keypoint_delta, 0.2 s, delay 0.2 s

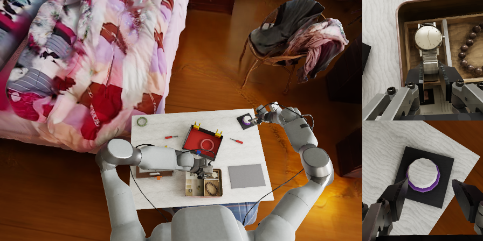R 430 1293 648, -32 86 39, 78 0 63, 57. L 142 1335 311, 44 90 -1, -6 2 -100, 17. Camera 1391, -1 90 44, 100 1 0

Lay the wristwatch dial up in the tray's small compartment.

R500500500497500497504500503 L500500500499501485500500515
